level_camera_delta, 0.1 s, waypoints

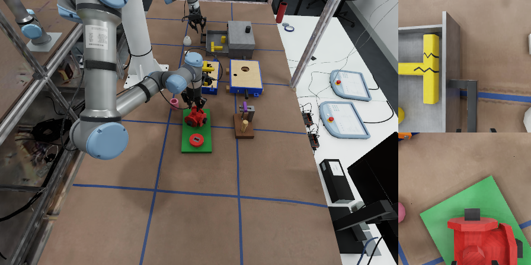R -18 857 769, 1 100 0, 89 -1 -45, 42. L 15 869 1565, 24 97 -1, -97 24 4, 35. Camera 986, 1 82 58, 100 -1 0

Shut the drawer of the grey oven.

R500500500500500500499 L505517500500500500499
